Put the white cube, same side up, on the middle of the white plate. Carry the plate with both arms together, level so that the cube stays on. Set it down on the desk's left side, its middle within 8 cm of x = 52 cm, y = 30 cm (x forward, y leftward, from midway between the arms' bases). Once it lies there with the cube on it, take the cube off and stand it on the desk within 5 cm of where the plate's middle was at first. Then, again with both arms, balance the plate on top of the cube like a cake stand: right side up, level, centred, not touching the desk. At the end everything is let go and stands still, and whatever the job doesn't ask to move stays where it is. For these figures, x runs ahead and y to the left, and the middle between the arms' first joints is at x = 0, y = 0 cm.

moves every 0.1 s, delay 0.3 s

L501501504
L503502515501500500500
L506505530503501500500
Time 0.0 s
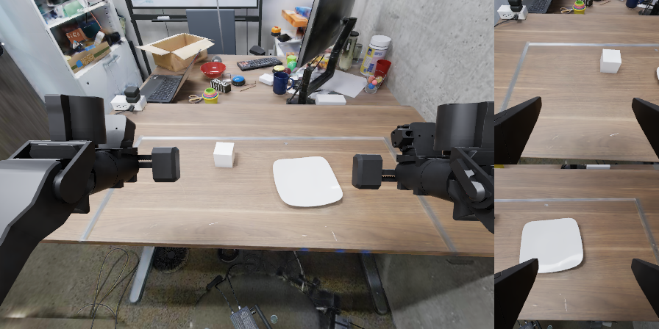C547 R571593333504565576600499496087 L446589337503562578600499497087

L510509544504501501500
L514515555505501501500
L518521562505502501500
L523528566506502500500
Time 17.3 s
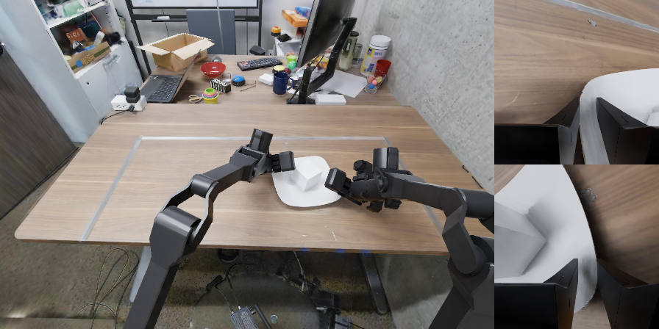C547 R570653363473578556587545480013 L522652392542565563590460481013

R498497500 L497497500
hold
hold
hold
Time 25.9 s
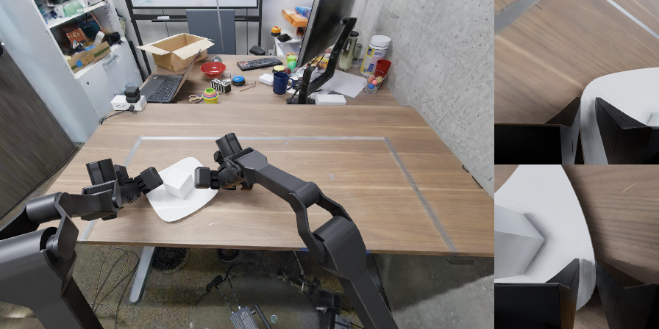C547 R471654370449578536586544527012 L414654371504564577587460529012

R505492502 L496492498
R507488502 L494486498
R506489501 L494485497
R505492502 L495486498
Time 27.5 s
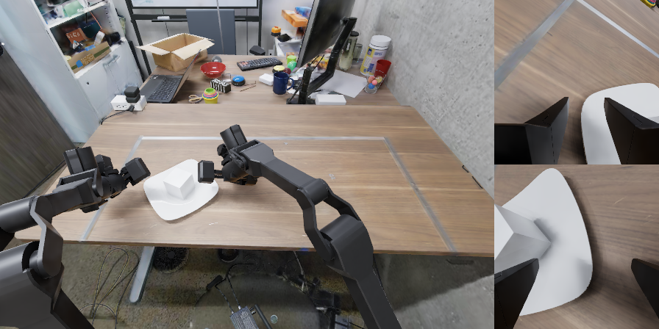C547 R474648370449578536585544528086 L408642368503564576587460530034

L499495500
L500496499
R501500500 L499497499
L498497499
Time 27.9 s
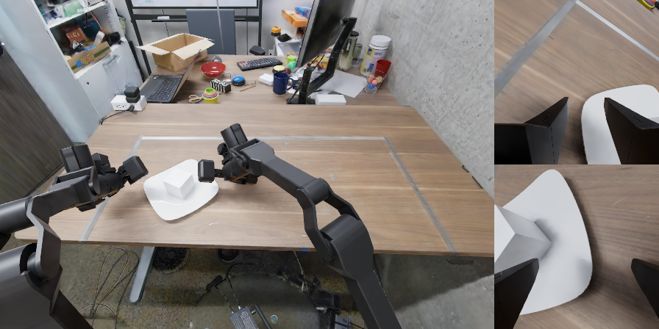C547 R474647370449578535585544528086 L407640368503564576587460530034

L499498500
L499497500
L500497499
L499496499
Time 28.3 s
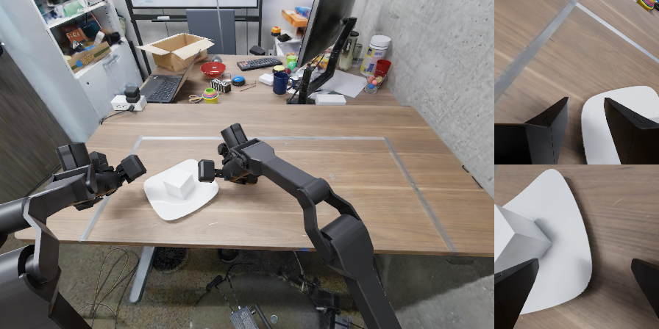C547 R475647370449578535586544528086 L407639368503564576587460530034

L499496499
hold
hold
hold
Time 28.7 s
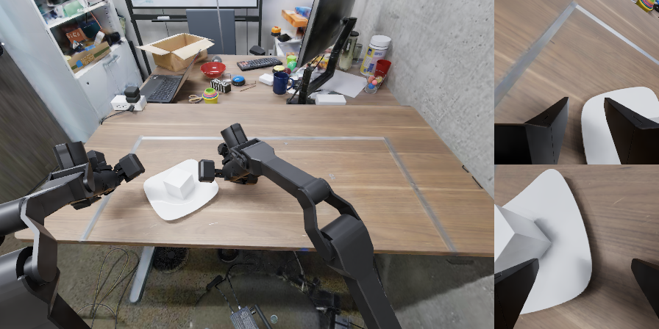C547 R475647370449578535585544528086 L406637368503564576587460530034

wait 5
R497499501502498500500
R488497502508492501500
R476494502517485503500
R465492500524478503500
R460489498529475503500
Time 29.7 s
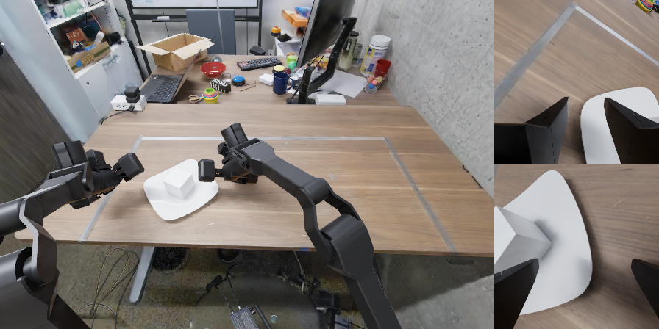C547 R474647371448577536585544530086 L406637368504564576587460530034

R459484495532474503500
R462484490532476503500
R468485488530480503500
R476487490524485503500
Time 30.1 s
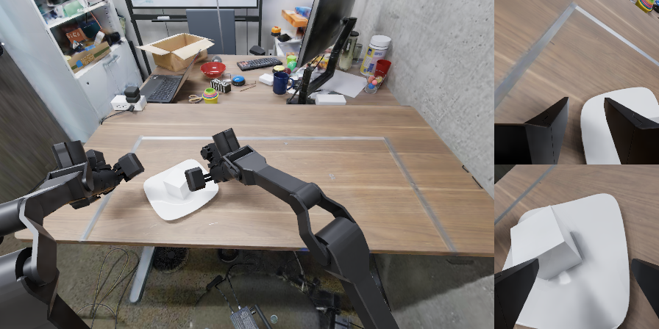C547 R460643371432561541568530567086 L406637368504564576587460530034

R485491493515491502500
R495497497506496500500
hold
hold
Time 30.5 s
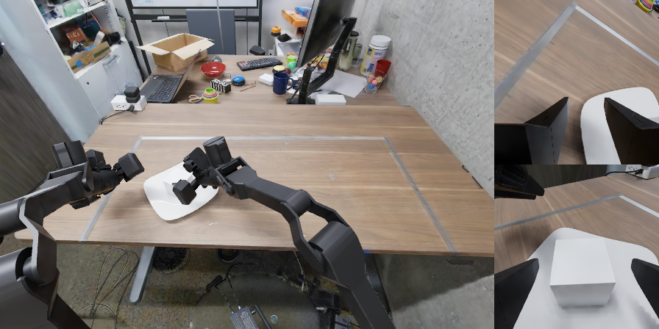C547 R448637367419542541546503589086 L406637368504564576587460530034

hold
hold
hold
hold
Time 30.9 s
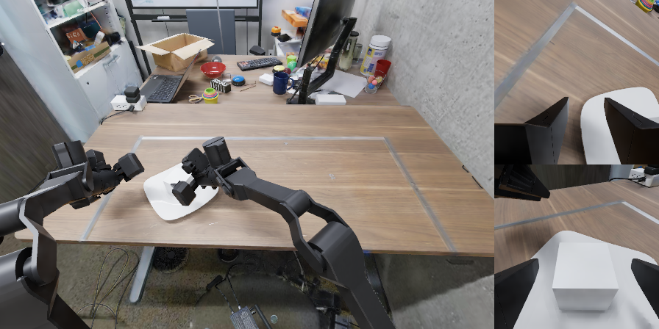C547 R447637366418541540544501590086 L406637368504564576587460530034

R498506501
R495512503
R494514503
R496509502
R495507502
R495510503
R494513503
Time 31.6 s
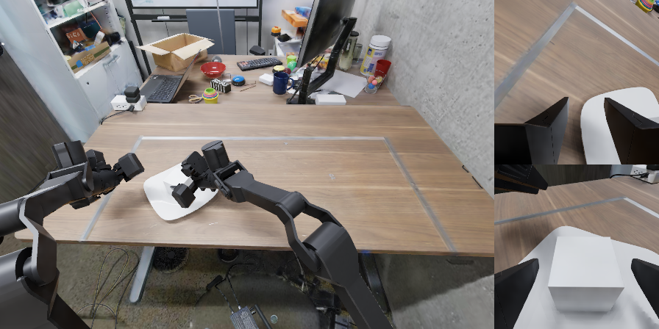C547 R446641367418541540544501590086 L406637368504564576587460530034

R496509502
R496508501
R496508502
R496508503
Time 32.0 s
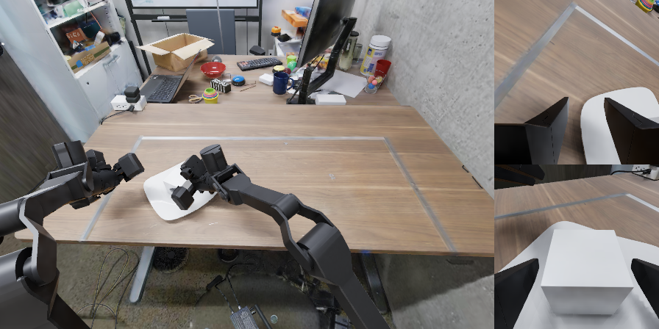C547 R444645368418541540544501590086 L406637368504564576587460530034

R497508502
R497504501
R498504501
R499502501500500501468
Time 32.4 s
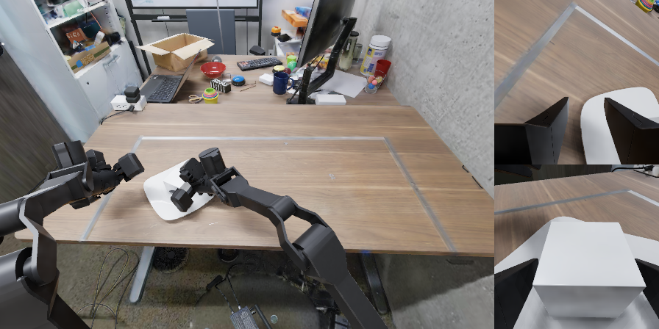C547 R443648369418541540544500590086 L406637368504564576587460530034

R500501500500500501468
R500500501500501500483
R500500500500501500493
R503496501500500500493
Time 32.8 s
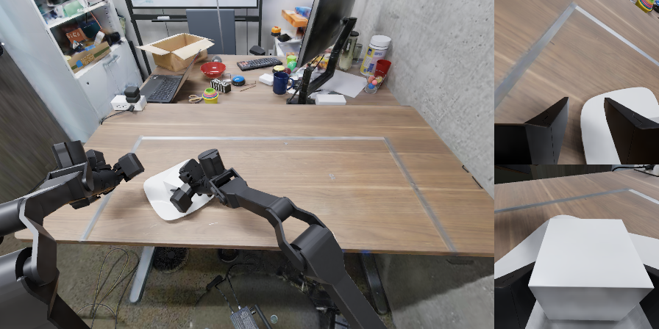C547 R442650369418541540544500590071 L406637368504564576587460530034

R505493500500500500493
R511482500
R515474501
R514475501
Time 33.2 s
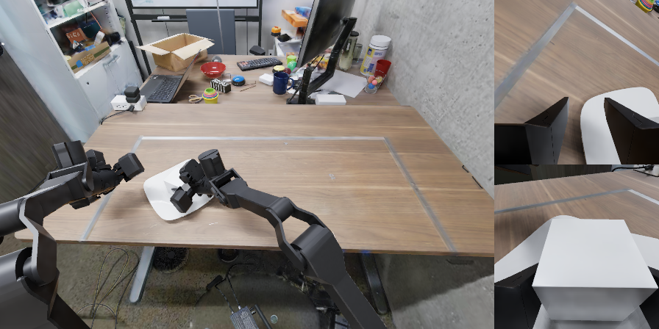C547 R442649369418541540544501590061 L406637368504564576587460530034

R511481500
R506491500
R501497499
hold
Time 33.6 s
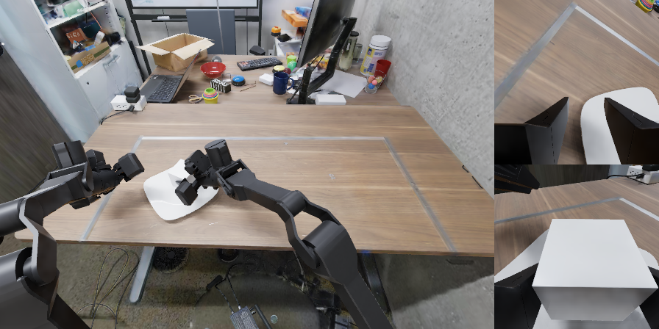C547 R448641370418540541545501589061 L406637368504564576587460530034

hold
hold
R499498500
R499498500
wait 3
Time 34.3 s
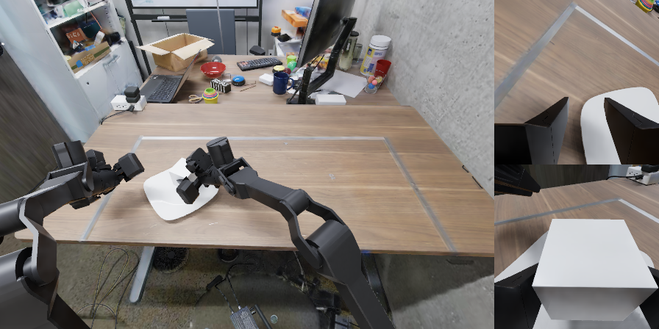C547 R448639370418541540545501590061 L406637368504564576587460530034

R505500503500501500490
R519501511500504500490
R539504521500508500490
R559506528500512500504
R575508531499516499500
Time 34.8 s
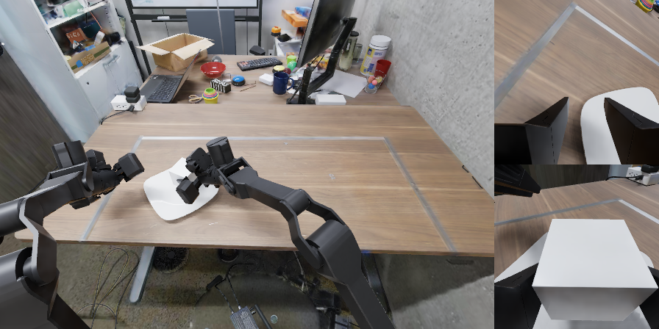C547 R450639370418541541545501589061 L406637368504564576587460530034

R586509528499518499500
R595510522499519500490
R601511515500520500490
R602511506500521500490
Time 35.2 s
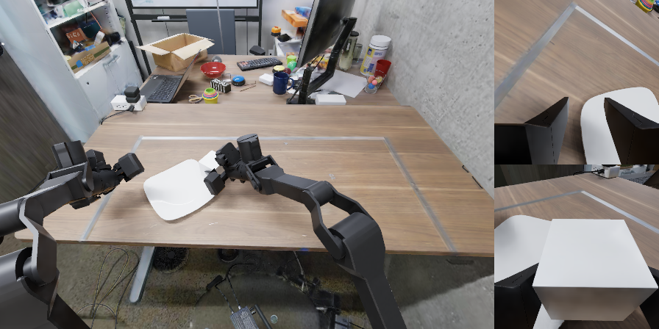C547 R474641381427541555560500580061 L406637368504564576587460530034

R598509497500520500504
R588509489500518501500
R577508484500516500500
R562507482500514500490
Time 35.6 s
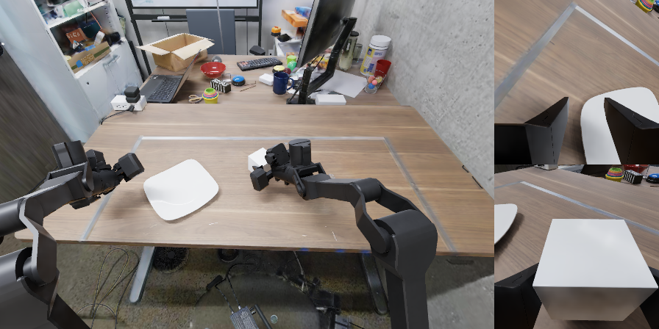C547 R515644386445541573580500560061 L406637368504564576587460530034

R546505485500511500490
R527504490500506500504
R510501495
R502501498
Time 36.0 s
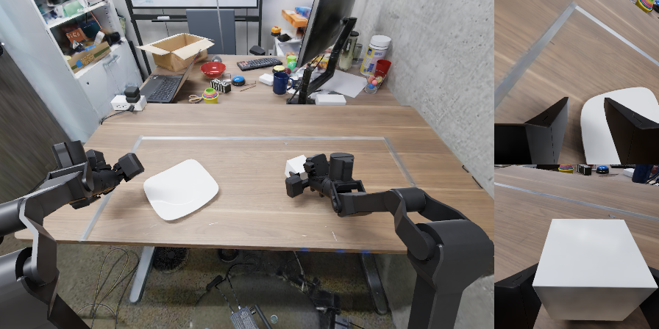C547 R543647380462541583591500541061 L406637368504564576587460530033

R500500500499500501490
hold
hold
R500500500500500500504
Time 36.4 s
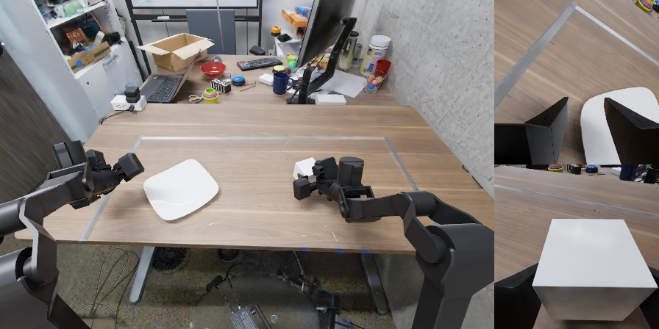C547 R548647378465541585592500538061 L406637368504564576587460530033

R500502500
R500505500
R500509499500500500490
R500511499
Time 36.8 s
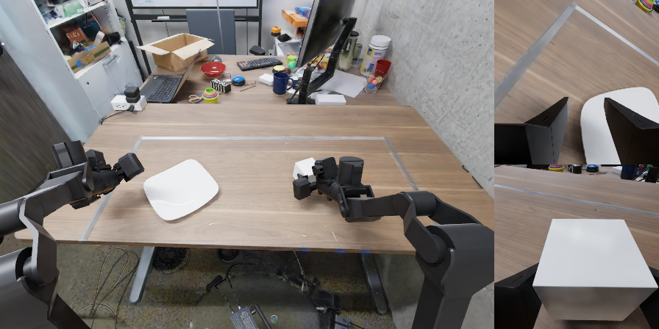C547 R548647378465541584592501538061 L406637368504564576587460530033

R500510500
R500508500500500500504
R500505499
R500504499
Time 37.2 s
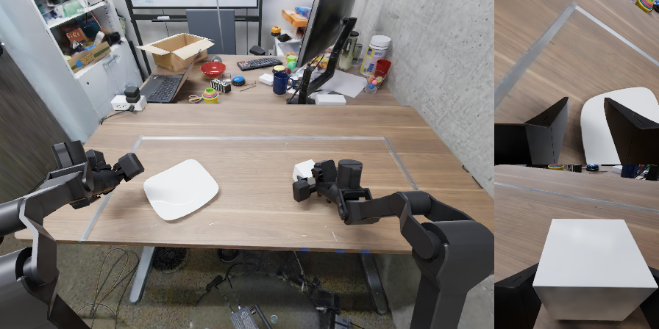C547 R548650378465541584592500538061 L406637368504564576587460530033

R500504500499500500525
R500503500499500500525
R501496497500500500516
R502489494
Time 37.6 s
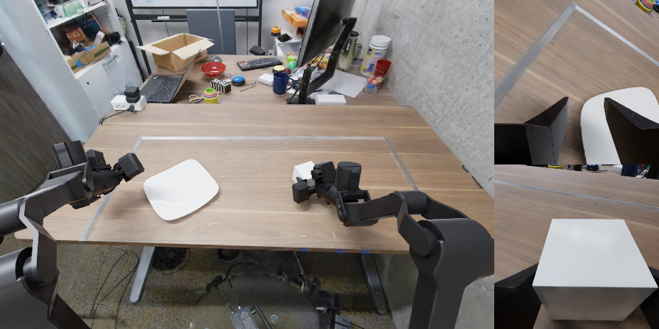C547 R548651378465540585592500538061 L406637368504564576587460530033

R505478489
R506471486
R506468485
R506468485
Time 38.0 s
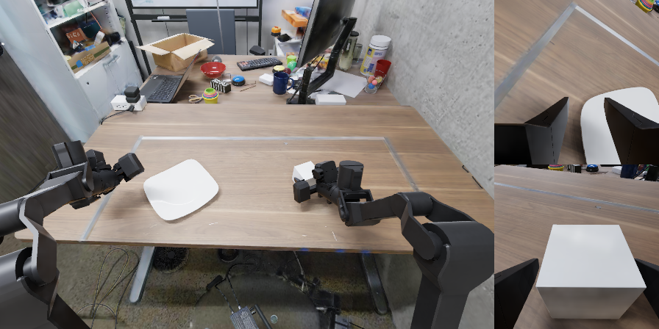C547 R548648377465540585592500538086 L406637368504564576587460530033

R504479489
R503489493
R501496496499500500460
R501499498499500500460
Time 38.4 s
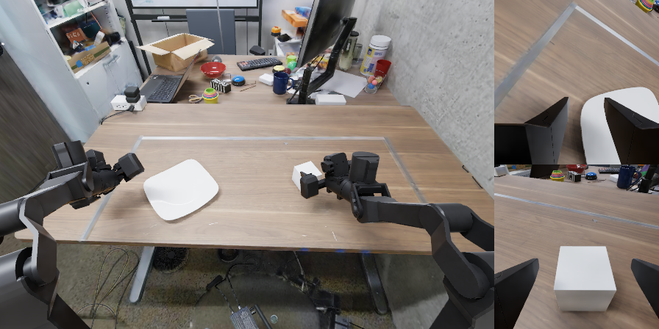C547 R551635372465540585592501538086 L406637368504564576587460530033

R500500499499500500462
R500501499500500500484
R500501499500500500505
hold
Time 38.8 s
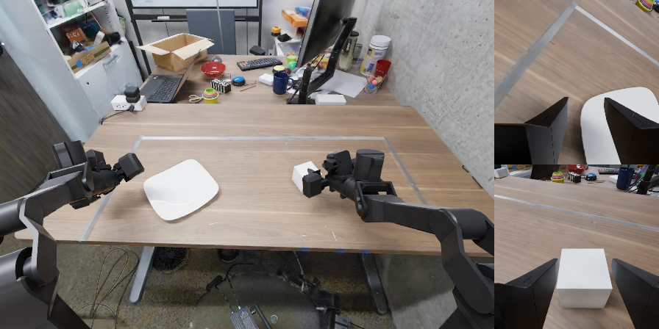C547 R551633370465541584592501538039 L406637368504564576587460530033

hold
hold
hold
hold
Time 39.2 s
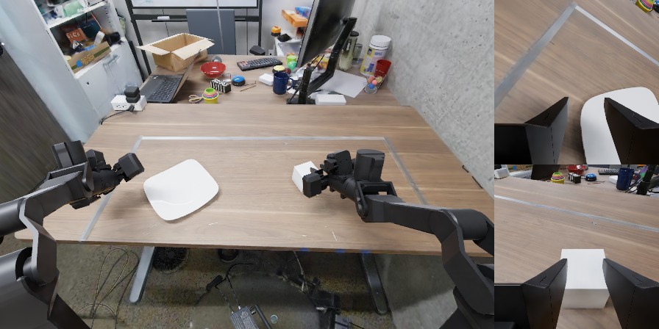C547 R551633370465540585592501538032 L406637368504564576587460530033

R497501502
R489501507497499502500
R477501512494499504500
R465502516491498506500
R455502518489498507500
R446503518486498508500
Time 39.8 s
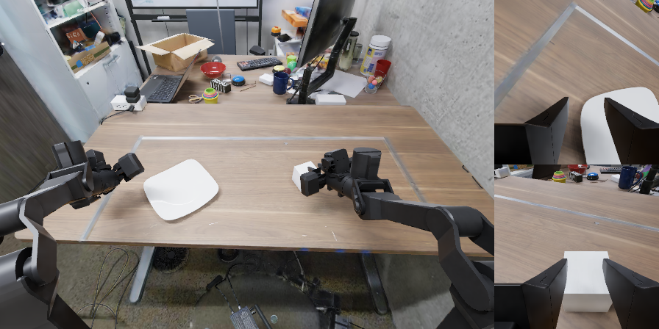C547 R550633371464541584592502539032 L406637368504564576587460530033

R438504515485498507500
R433504510484498507500
R430505504484498506500
R430505498484499505500
